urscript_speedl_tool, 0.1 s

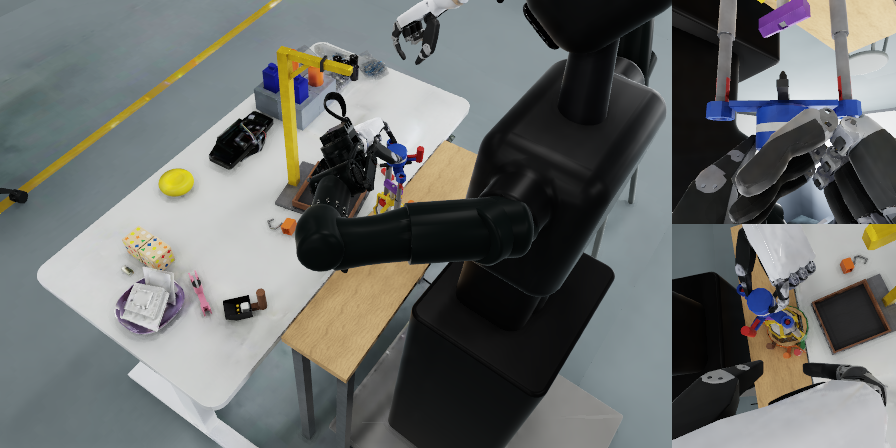R 159 710 1008, -22 87 -45, -69 19 70, 31, tips -15 118 192, -16 176 201, -26 128 150, -48 134 143, -69 139 137. L 137 859 887, 86 50 11, -13 -1 99, 43, tips 58 124 193, 60 189 202, 60 135 146, 80 139 136, 101 145 128. Camera 1143, 0 78 62, 100 0 0

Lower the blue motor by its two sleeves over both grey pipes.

speedl(in_tool([0.000, 0.000, 0.000, 0.00, 0.00, 0.00]), a=5) # right
rq_move(159) # right
set_thumb([0.000, 0.000, 0.000]) # right
set_index([0.000, 0.000, 0.000]) # right
set_middle([0.000, 0.000, 0.000]) # right
set_ring([0.000, 0.000, 0.000]) # right
set_little([0.000, 0.000, 0.000]) # right
speedl(in_tool([0.022, -0.004, 0.014, 0.00, 0.00, 0.00]), a=5) # left
rq_move(255) # left
set_thumb([0.000, 0.000, 0.000]) # left
set_index([0.000, 0.000, 0.000]) # left
set_middle([0.000, 0.000, 0.000]) # left
set_ring([0.000, 0.000, 0.000]) # left
set_little([0.000, 0.000, 0.000]) # left
